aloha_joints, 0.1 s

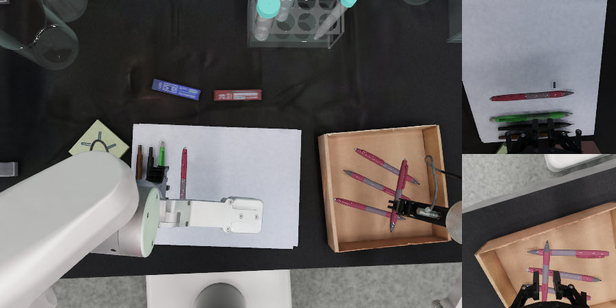R joints 100 62 -126 -98 -20 -34 56, 371 -327 55, 0 0 -100, 30 96 0, 19. L joints -97 19 122 -83 -43 43 -50, 426 76 56, -1 0 -100, -99 16 1, 12. Camera 463 -31 594, 4 -2 -100, -7 -100 2
[-1.697, 0.329, 2.123, -1.452, -0.753, 0.743, -0.876, 0.18, 1.744, 1.081, -2.203, -1.711, -0.342, -0.590, 0.971, 0.28]

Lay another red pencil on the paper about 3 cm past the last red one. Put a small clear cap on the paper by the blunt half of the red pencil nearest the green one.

[-1.729, 0.397, 2.194, -1.358, -0.676, 0.560, -0.963, 0.18, 1.744, 1.081, -2.203, -1.711, -0.342, -0.590, 0.971, 0.28]
